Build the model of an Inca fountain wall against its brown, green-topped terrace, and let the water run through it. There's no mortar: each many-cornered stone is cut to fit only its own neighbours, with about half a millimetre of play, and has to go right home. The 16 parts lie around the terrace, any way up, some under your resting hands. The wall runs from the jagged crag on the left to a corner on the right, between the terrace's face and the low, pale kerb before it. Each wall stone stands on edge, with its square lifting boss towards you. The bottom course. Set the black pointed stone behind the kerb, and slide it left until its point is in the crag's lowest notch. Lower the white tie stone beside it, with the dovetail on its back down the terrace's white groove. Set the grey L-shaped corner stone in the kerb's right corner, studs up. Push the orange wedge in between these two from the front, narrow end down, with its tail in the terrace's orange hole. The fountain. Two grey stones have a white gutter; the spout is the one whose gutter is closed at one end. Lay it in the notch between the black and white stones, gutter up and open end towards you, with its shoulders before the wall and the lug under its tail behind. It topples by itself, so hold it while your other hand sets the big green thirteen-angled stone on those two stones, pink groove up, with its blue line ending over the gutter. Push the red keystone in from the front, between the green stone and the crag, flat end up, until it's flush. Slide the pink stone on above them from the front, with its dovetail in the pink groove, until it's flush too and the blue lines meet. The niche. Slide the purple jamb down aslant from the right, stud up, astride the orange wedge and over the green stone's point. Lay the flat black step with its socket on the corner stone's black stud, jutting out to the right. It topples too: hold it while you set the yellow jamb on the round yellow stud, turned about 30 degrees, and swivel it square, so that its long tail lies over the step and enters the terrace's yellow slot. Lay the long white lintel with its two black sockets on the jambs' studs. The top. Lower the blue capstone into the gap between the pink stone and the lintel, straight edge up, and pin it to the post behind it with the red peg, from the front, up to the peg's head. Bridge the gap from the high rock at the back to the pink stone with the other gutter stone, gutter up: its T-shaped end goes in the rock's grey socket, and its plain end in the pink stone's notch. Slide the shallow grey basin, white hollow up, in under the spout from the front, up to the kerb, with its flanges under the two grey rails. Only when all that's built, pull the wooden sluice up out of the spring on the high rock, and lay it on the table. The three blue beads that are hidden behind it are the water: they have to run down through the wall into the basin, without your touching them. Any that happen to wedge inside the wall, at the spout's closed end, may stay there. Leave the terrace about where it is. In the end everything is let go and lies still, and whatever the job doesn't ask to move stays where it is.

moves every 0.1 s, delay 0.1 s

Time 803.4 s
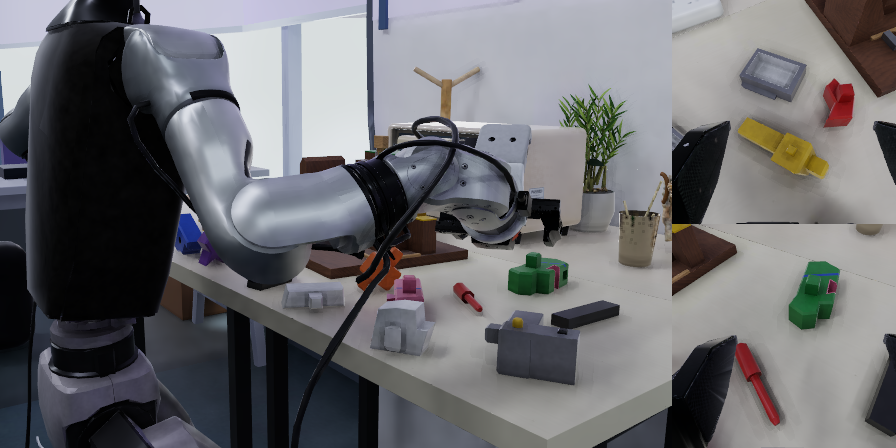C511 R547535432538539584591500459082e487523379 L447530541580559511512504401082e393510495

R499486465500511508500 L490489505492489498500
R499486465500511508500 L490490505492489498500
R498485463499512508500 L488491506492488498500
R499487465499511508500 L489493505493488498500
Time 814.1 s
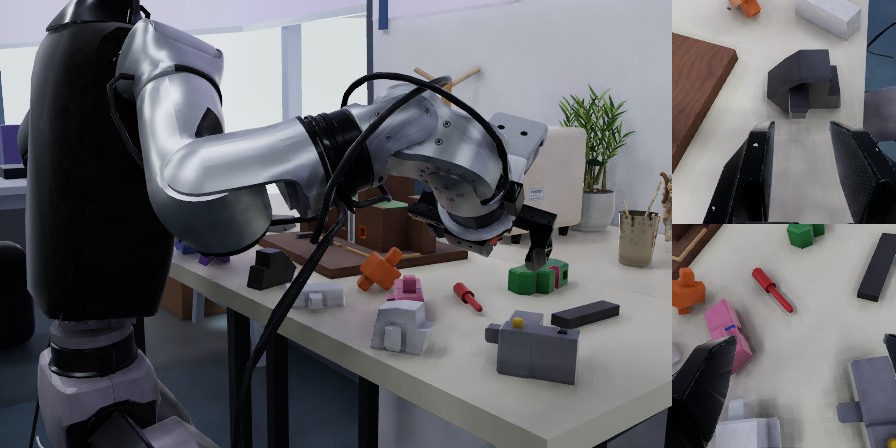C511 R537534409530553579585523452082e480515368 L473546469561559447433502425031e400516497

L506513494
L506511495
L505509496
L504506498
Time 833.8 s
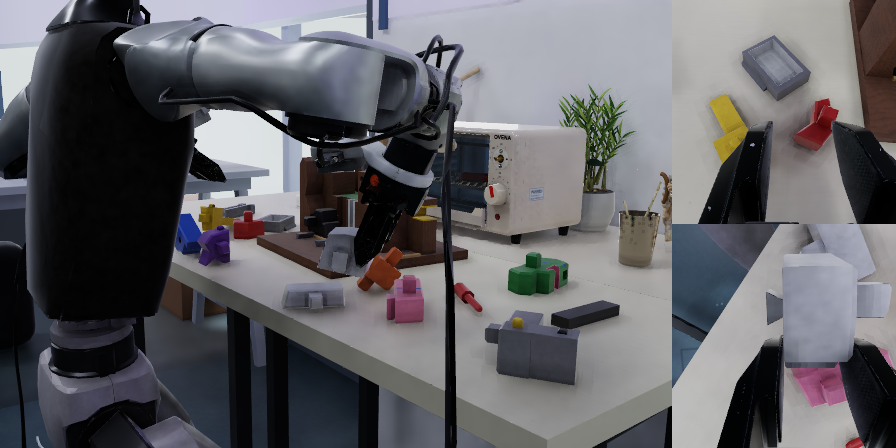C511 R506541429465591520529490595028e501497379 L453534533570559541554494416033e390515488

R481500532499493500490e516505524
R480503530497492499490
R478506531497492500490
R480505530497492498490
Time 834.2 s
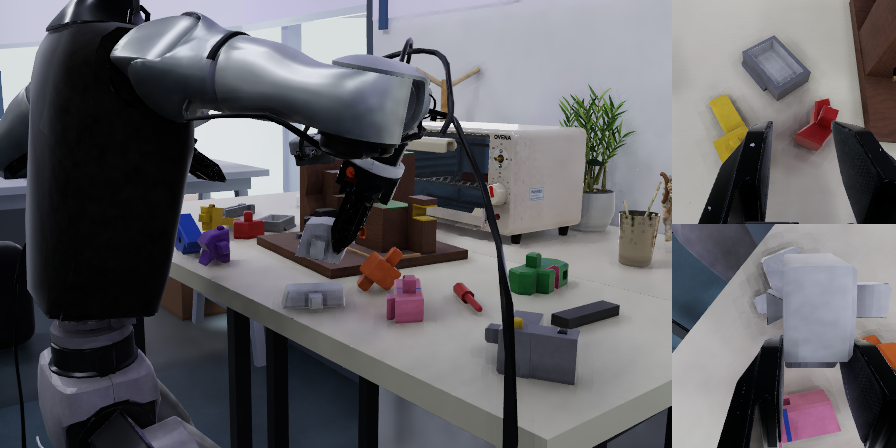C511 R500541440464592517520490597028e506500387 L453534533570559541554494416033e390515488

R483508529496490495490
R485509529495489494490e512498542
R488510525495490493490e509493539
R492514517494491492490
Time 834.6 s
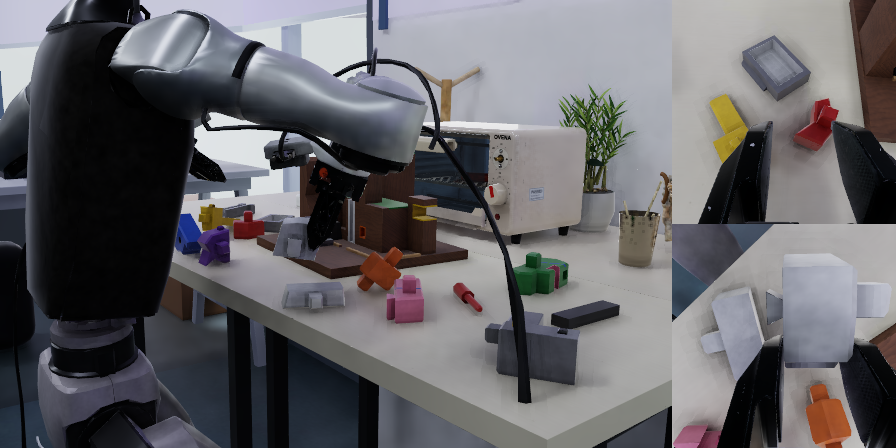C511 R493543452468594508505493600028e511504401 L453534533570559541554494416033e390515488

R492517511494490492490
R497513509496491492490
R501510505498495494490e502490514
R502509503499497497490e502489507
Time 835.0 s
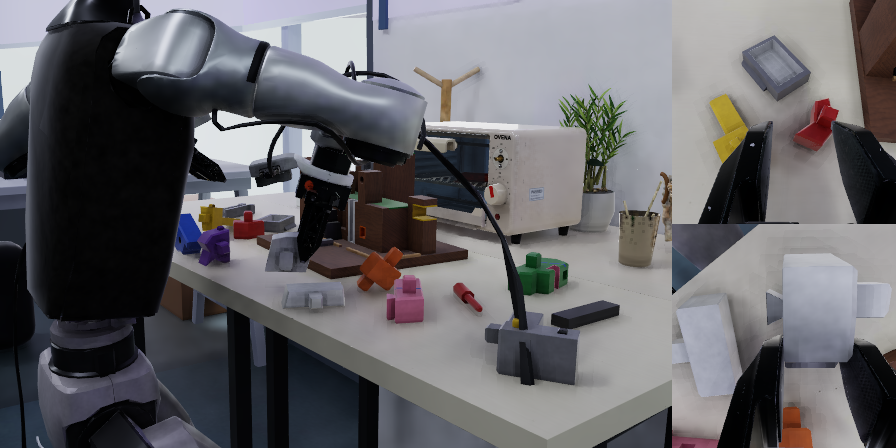C511 R490548455473596500496499600028e511503409 L453534533570559541554495416033e390515488

R501509501
R499506501
R499504502
R499504503
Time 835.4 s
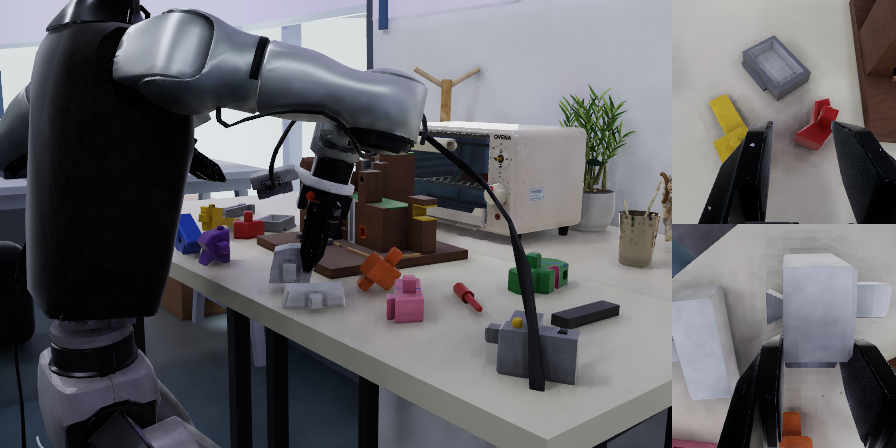C511 R491551455474597498495501600028e512501411 L453534533570559541554495416033e390515488

R500504503e501494503
R500503503e501493503
R500502502
R500502501
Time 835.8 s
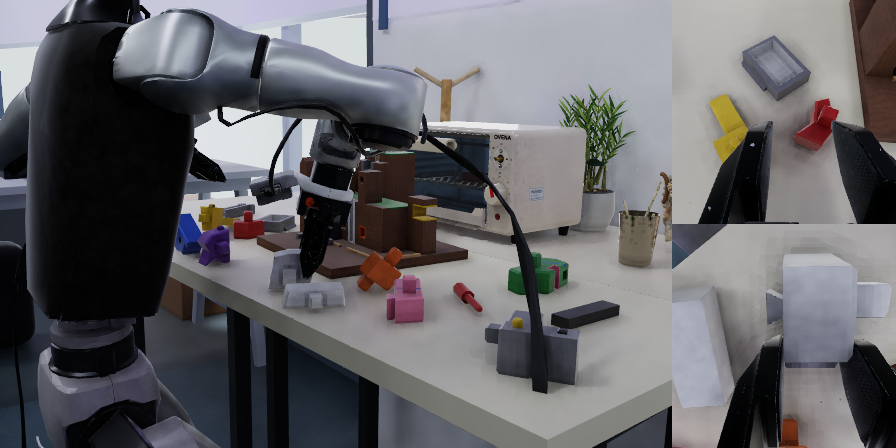C511 R491553455475597498494500600028e512500411 L453534533570559541554495416033e390515488

R501500502
R500499502
R500499502
R500499502
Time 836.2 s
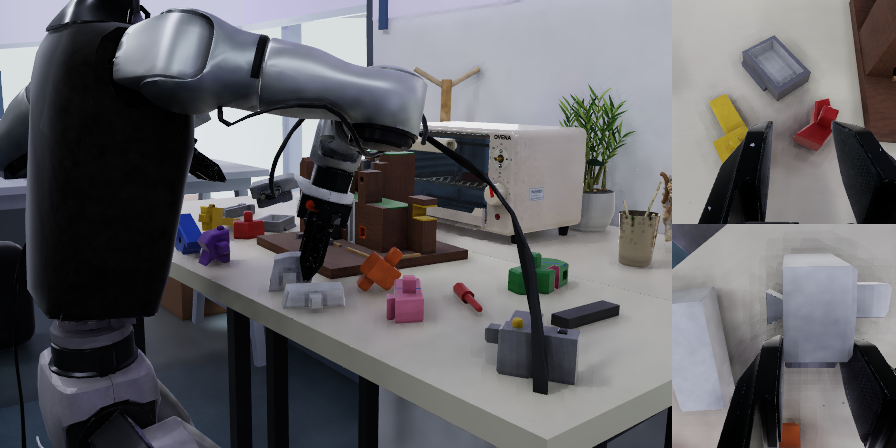C511 R491554455474597498494500600028e512500411 L453534533570559541554495416033e390515488

R500499502
R500499502
R500499502
R500499502
R500499502
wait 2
